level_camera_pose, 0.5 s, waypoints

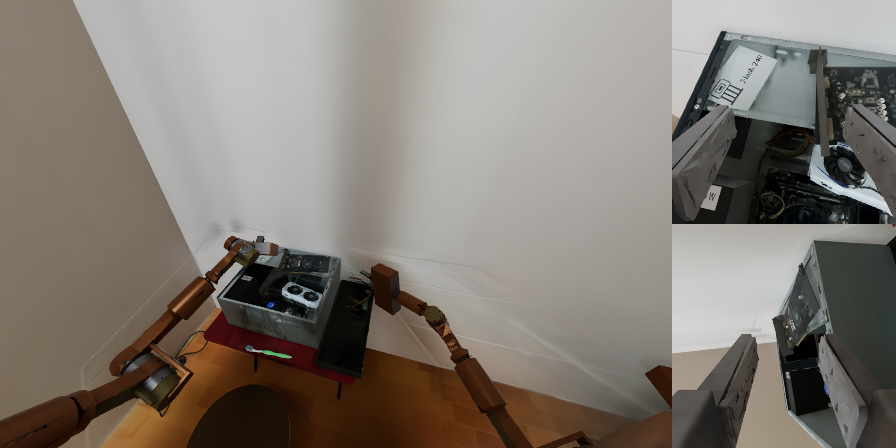R 107 646 603, -60 26 76, 16 96 -20, 27. L -301 630 736, 6 71 70, 100 -1 -8, 48. Base. Head 0 34. Camera 933, 0 56 83, 100 0 0
R527661401440526576516596480027 L425658434506571570600499492048 B500500500 E500500

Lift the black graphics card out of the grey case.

R527661401440526576516596479025 L425658434506571570600499492046 B521486505
